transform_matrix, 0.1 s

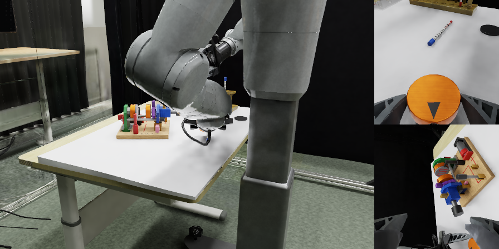R 335 -379 206, 35 86 -37, -12 -36 -93, 65. L 228 -195 36, 34 -79 -52, -92 -40 0, 52. Camera -139 736 389, 41 -85 -32, -90 -43 0
right matrix: 0.930 -0.116 0.349 0.335 -0.367 -0.355 0.860 -0.379 0.024 -0.928 -0.373 0.206; gripper: 0.065
left matrix: 0.201 -0.919 0.340 0.228 -0.475 -0.395 -0.786 -0.195 0.857 -0.003 -0.516 0.036; gripper: 0.052

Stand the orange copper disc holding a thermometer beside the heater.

right matrix: 0.930 -0.116 0.350 0.334 -0.368 -0.354 0.860 -0.378 0.025 -0.928 -0.372 0.206; gripper: 0.066
left matrix: 0.199 -0.917 0.345 0.231 -0.466 -0.398 -0.790 -0.196 0.862 -0.004 -0.507 0.086; gripper: 0.011
